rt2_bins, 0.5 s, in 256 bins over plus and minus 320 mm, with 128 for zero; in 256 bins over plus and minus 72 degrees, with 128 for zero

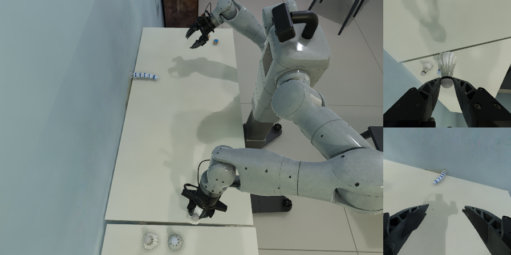R 361 -408 132, 75 30 -59, 38 -93 2, 79. L 292 500 166, 26 40 -88, -95 28 -15, 24. Camera 300 618 982, 3 -49 -87, -100 -5 0

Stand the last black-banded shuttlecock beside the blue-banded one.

0 128 128 128 128 128 128 0 119 154 93 150 135 127 183
